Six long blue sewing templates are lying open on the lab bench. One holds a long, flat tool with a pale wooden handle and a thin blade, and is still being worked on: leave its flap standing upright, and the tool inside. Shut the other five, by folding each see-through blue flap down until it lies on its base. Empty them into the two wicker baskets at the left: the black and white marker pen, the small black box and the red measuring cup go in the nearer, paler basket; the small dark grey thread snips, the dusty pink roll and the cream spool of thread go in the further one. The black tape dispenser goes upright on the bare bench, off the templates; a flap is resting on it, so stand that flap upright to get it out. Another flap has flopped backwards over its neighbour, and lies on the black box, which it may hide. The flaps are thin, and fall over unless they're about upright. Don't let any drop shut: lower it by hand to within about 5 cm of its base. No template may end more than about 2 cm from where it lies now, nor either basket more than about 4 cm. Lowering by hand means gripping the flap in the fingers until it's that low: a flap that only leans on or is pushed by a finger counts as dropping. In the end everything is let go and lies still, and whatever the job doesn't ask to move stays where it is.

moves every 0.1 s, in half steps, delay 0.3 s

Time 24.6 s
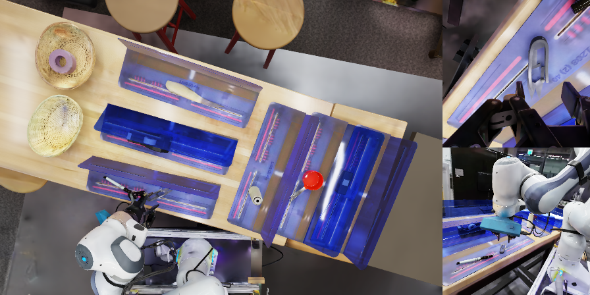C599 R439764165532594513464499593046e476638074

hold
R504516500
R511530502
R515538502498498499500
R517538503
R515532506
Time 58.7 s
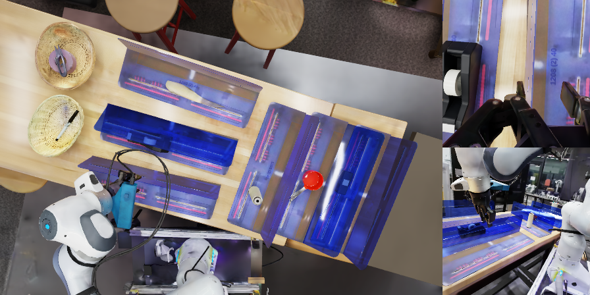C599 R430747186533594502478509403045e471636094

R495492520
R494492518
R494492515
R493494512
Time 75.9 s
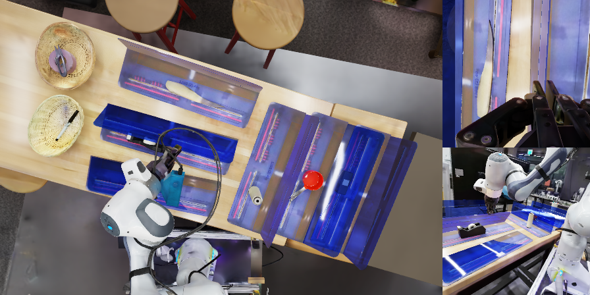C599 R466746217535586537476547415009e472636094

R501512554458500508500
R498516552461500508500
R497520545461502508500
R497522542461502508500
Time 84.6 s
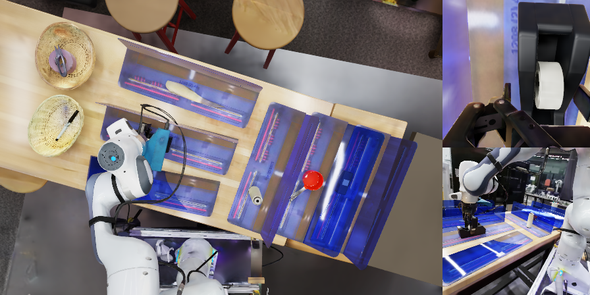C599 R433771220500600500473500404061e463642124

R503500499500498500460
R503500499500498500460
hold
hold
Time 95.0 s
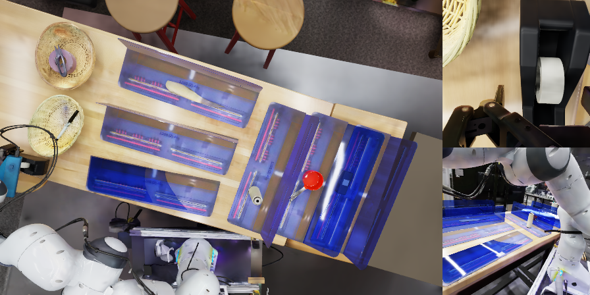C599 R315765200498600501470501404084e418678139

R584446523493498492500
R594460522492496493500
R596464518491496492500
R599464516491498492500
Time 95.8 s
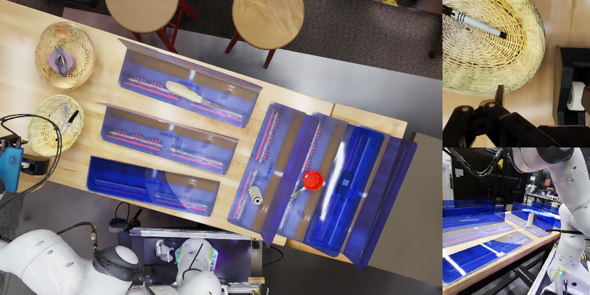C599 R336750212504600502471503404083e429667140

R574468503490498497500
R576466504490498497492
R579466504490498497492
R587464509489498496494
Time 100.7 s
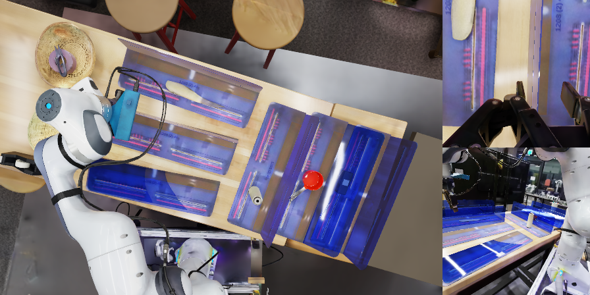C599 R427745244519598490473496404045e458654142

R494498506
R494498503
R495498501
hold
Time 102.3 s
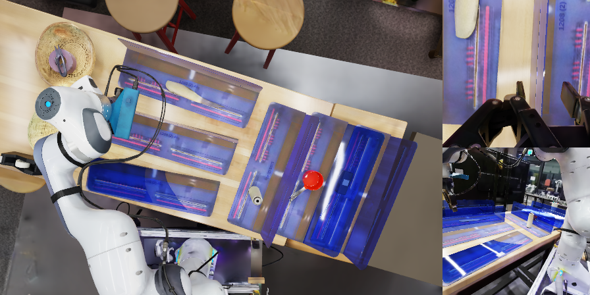C599 R427745245519598490473496404045e457654143

R501500503496500502485
R501500503496500502460
R502500504496500502467
R501502505497498501470
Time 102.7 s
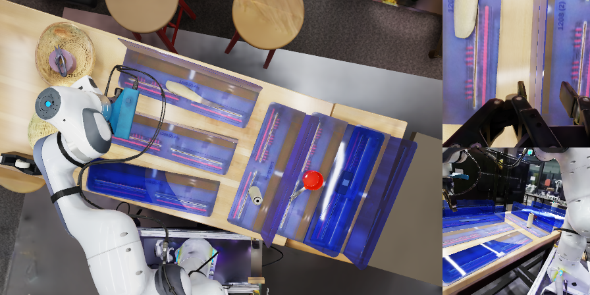C599 R427745245519598490473495404033e457655143

R501502505499498502478
R500504504500498500488
R501502503
R501502503
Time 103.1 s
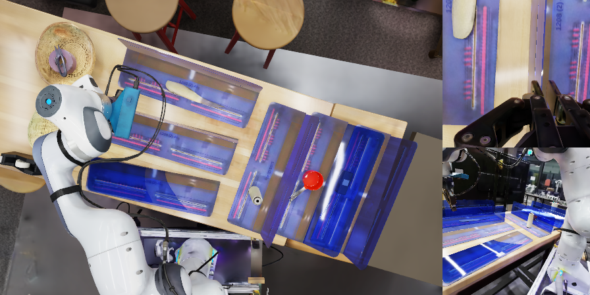C599 R427745245519598489473494404003e457655143

R501502503
R501502503
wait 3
R499502497503500499498
R499502495507500500498
R496502486516500496498
R493502475525500493498
R491504460536502490498
R490506446544502488498
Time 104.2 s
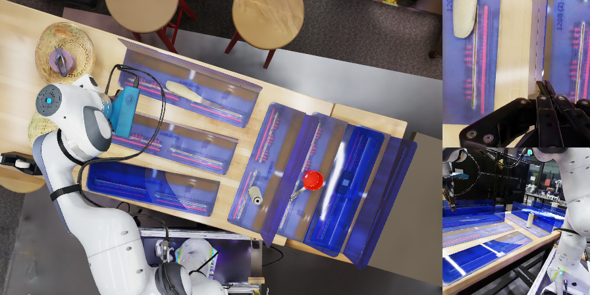C599 R427745246519598490474495404003e457654142

R489510431550502485498
R491514419556502484498
R493520413557502485498
R496524407559502486498
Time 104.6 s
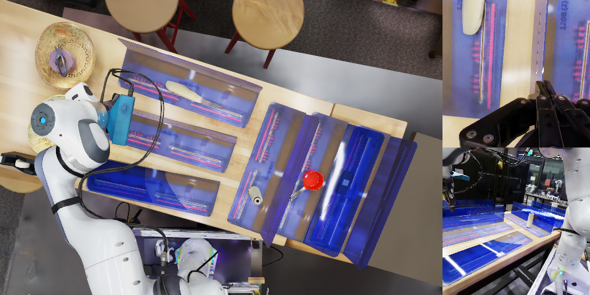C599 R424745244523597505474511404003e458649135

R497528408558500487498
R499532409558500487498
R501536415557500489498
R501538418557500489498
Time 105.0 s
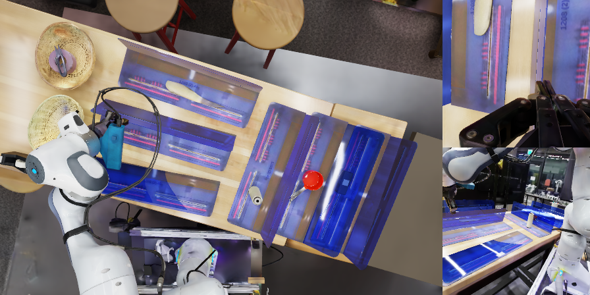C599 R421747237532589532476540411003e459643123

R503542423554500490498
R504542429554498490498
R506544434554498490498
R508540442552500490498
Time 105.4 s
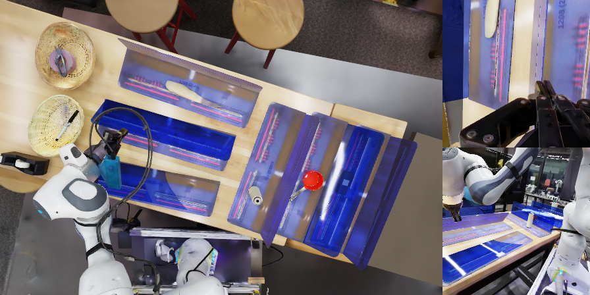C599 R419752228539574555481565427003e458641117

R505530455541500493498
R504526465535500495498
R504520472531500495498
R505518475530500496498
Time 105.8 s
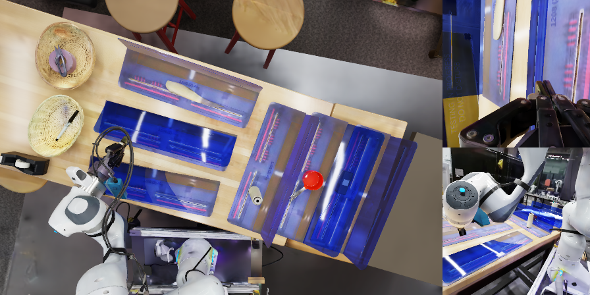C599 R419760221542554572486583446003e455642117

R505514480524500498498
R505512480523500497498
R506510482520500498498
R504512481523498497498
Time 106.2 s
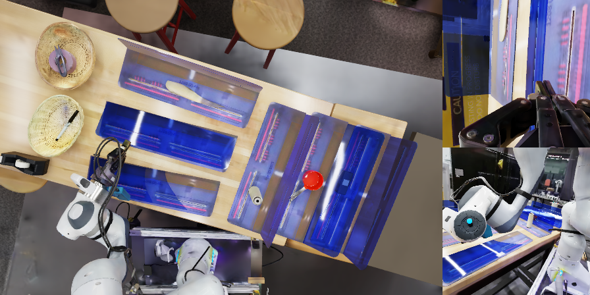C599 R418763219544545578489588455003e452643120

R505508484517498498498
R505506484517498498498
R505504487514498499498
R505502487512498500498
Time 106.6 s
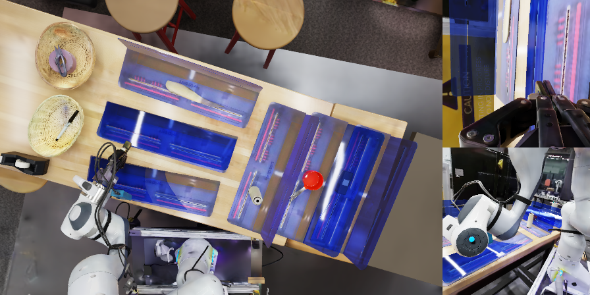C599 R418765218545538580490592462003e449645123

R504498489509498501498
R503496490506498501498
R503494490506496501498
R503494490506496501498
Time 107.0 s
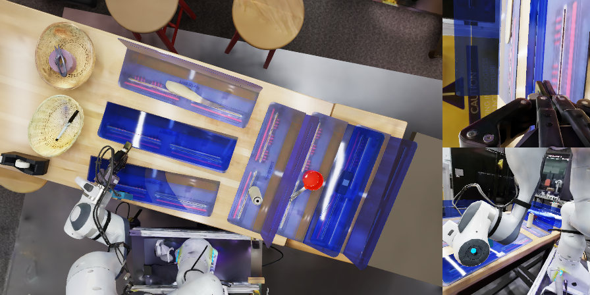C599 R418766217546535582491593465003e447647124

R503494490506496501498
R504494493
R502492497
R503492499
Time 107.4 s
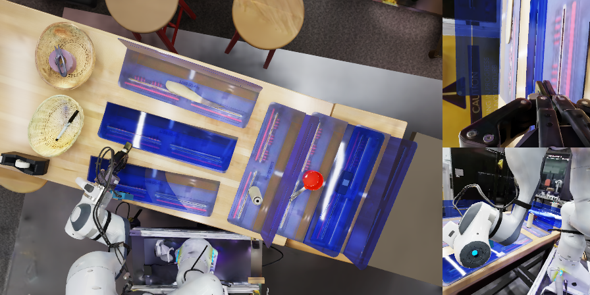C599 R418766216545534583491594467003e447647124

R503490502
R503490502
R502490501
R502492501
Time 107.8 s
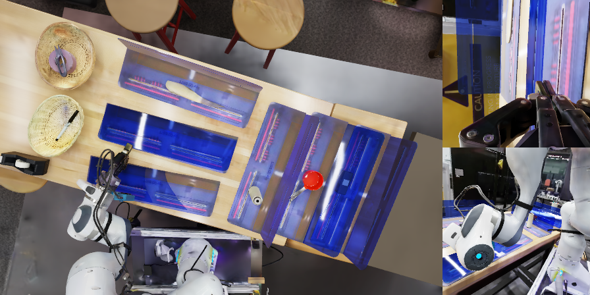C599 R418767216545533583491594468003e446647124

R500492500
R500496500
hold
hold
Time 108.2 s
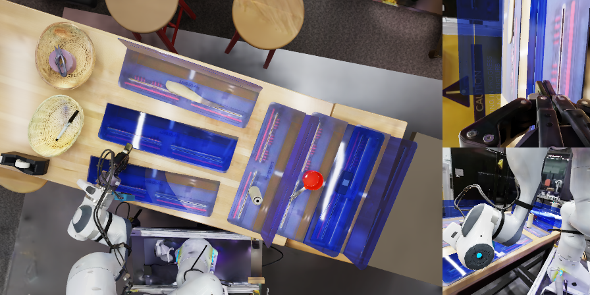C599 R419766216545532583491594468003e447646124

hold
hold
R497502501498500499514
R497502501498500499514
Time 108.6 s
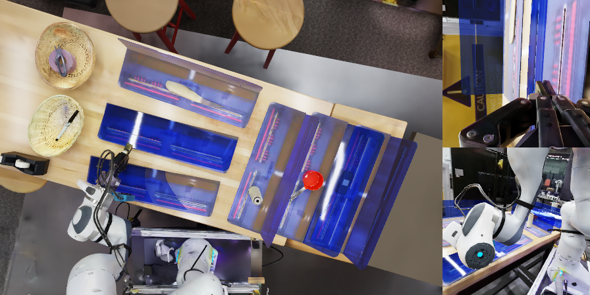C599 R419765216545532584491594469003e447646123

R497502501498500499512
R498504499
R498506499
R498506499
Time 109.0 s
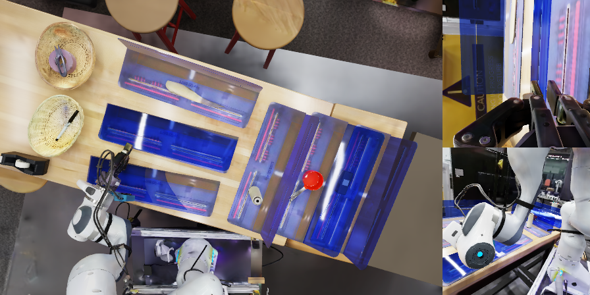C599 R419765216545532584491595469017e447646123

R498506499
R498506499
R498506499
R500506500
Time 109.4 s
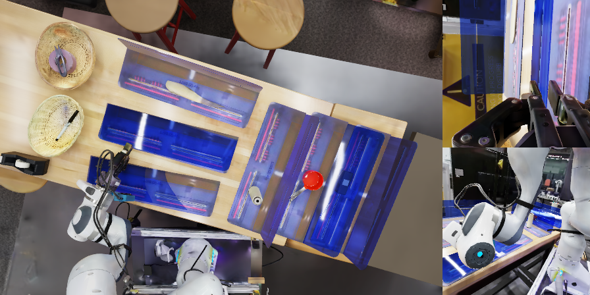C599 R419765216544532584492594468016e447646123

R500506500
R499506497
R498504492
R494500471
R488498449
R519488439489508503500
R551474439481514505500
R557468457484514504500
R576460465478516506513
R590462469474518506513
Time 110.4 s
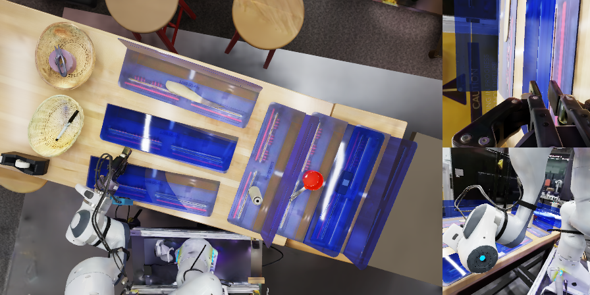C599 R418766210545536581490593464016e448645120

R596466470471518506510
R603464469471520506510
R605462466470520508508
R601464466471518506509
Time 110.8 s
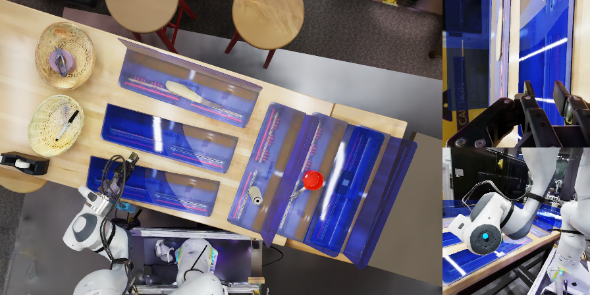C599 R428762207550547573485588454030e455640112

R602464464470518508510
R603466462468518507509
R597470464470518508507
R600470463470520508509
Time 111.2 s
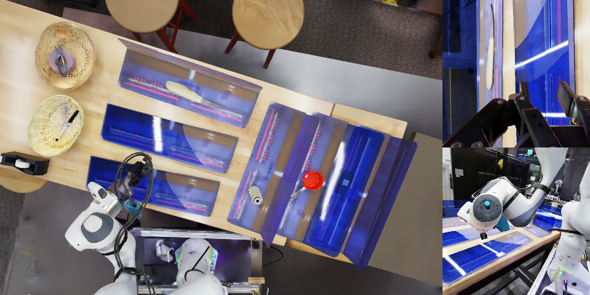C599 R441758204555558560478579443040e464637103

R600470463468520507509
R594472464470518508506
R597472464468518507508
R599472460468520507508
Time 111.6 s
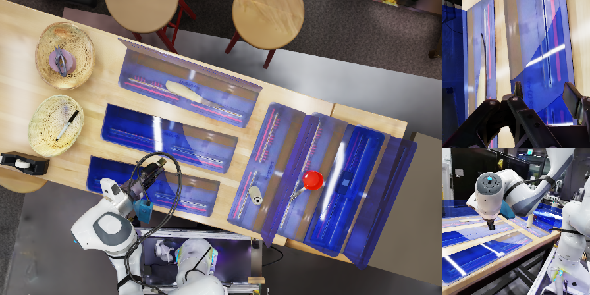C599 R454754200558568545470569434056e471636095

R597472459469520505508
R600470458468522503500
R599468460467522502500
R593468463467522502500
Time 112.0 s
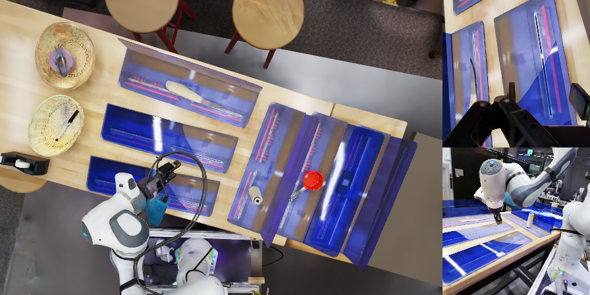C599 R467750197557577529462556427064e476636089

R593466466466522503500
R595466467465522505500
R591468467466522503500
R591466467466522503500
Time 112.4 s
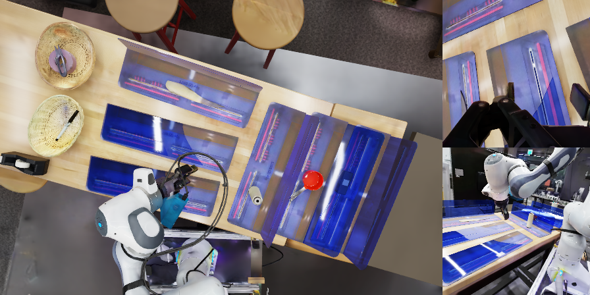C599 R480747193558581512455544423064e479636086

R591466467465524505500
R585468468465524505500
R587470469463524504500
R588472472461524503500
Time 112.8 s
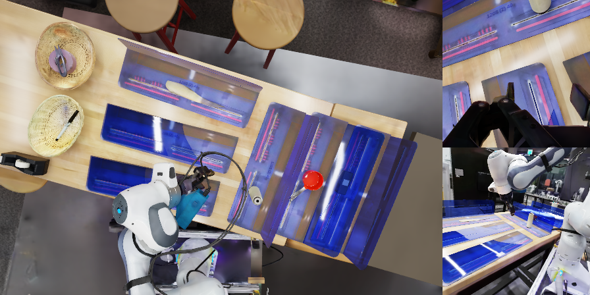C599 R495742189555583493446529421064e480636087

R583476476463524504500
R583476476461524503500
R580478477463524504500
R573480477466522503500
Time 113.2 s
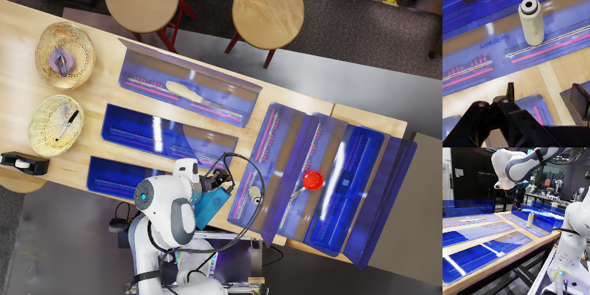C599 R507738185552583478439518423064e480636089

R553484484471518502500
R538498483478514501500
R524510482484510500500
R519516479488510500500
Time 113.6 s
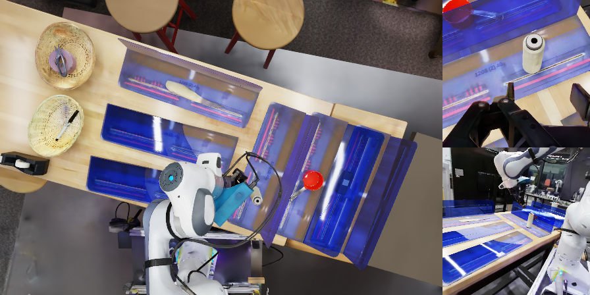C599 R518735182548580463433506426064e479636096

R516516479491508499500
R515516478491508499500
R514516480494506499500
R514518480494506499500
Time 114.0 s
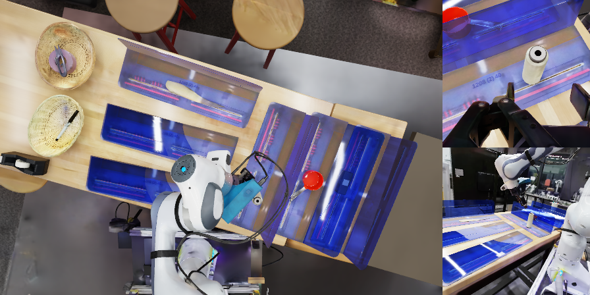C599 R522737181547578459432502427064e479636099

R515518481494506499500
R516518484496506500500
R514516487
R510512490
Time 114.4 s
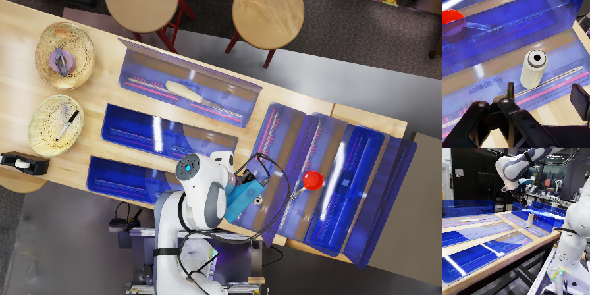C599 R523738179546578457431501428064e479636100

R507510492
R506508494
R506508494
R506508494
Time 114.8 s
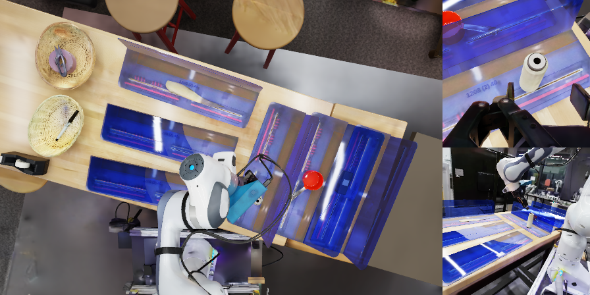C599 R524739178545577456430500429064e479636100

R503508495
R502506497
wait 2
R497498501
R497498501
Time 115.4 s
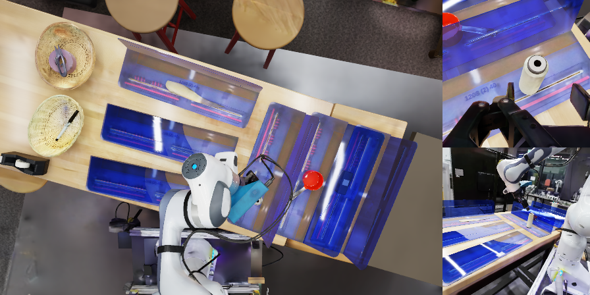C599 R525740177545577454429499429064e479636101

hold
hold
hold
R511522488
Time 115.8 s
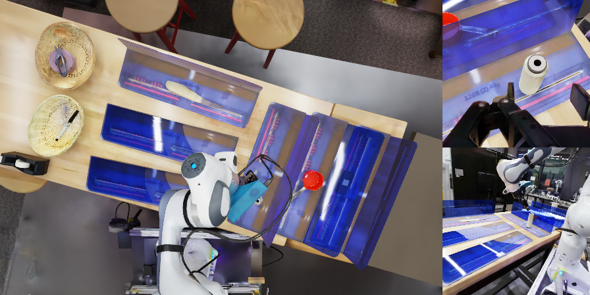C599 R525740177545577454429500429064e479636101

R523540476
R527548474
R531550470
R534544473
R532538477
R526526483499496495500
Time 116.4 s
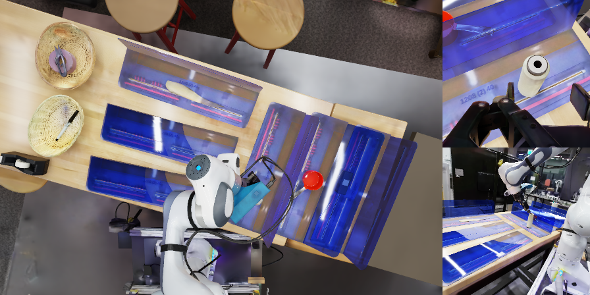C599 R527746174543578454428499430064e479636101

R524522486499496495500
R522518490500496496500
R522518490500496496500
R522518490
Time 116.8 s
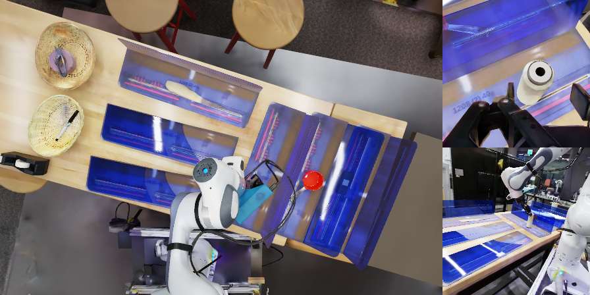C599 R529751171543577454428499431064e479636102

R523516488500496496500
R522516490500496496500
R522516490
R520510493
